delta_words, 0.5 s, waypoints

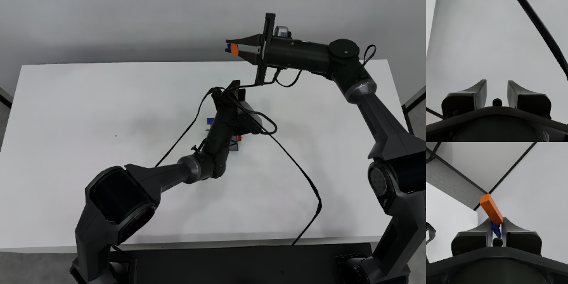R 31 533 441, -97 9 25, 13 -67 73, 10. L 52 674 422, 33 6 94, -48 -85 22, 27. Camera 954, -2 93 38, 100 2 0

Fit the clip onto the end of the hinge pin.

R right 31 down 41 near 8 tipnear 2 tipright 11 close 10 L up 52 near 49 tipnear 5 cw 4 tipleft 4
